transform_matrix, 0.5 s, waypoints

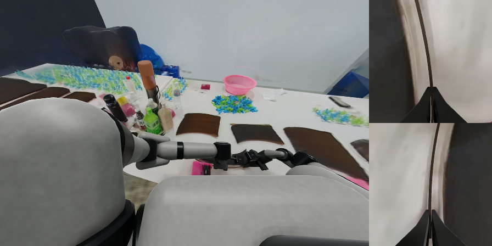R 315 -274 22, -7 57 -82, 99 14 1, 3. L 315 -133 21, -2 -19 -98, -98 20 -1, 2. Base. Camera 63 61 632, 70 1 -72, 0 -100 -1
right matrix: -0.115 0.991 -0.075 0.315 0.808 0.137 0.573 -0.274 0.578 0.006 -0.816 0.022; gripper: 0.003
left matrix: -0.195 -0.980 -0.025 0.315 -0.963 0.196 -0.186 -0.133 0.188 -0.013 -0.982 0.021; gripper: 0.002
base: 0.000 0.000 0.000

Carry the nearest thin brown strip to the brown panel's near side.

right matrix: -0.126 0.988 -0.088 0.346 0.804 0.154 0.574 -0.252 0.581 0.001 -0.814 0.054; gripper: 0.000
left matrix: -0.176 -0.984 -0.027 0.343 -0.967 0.178 -0.181 -0.112 0.182 -0.006 -0.983 0.053; gripper: 0.000
base: 0.000 0.000 -0.003
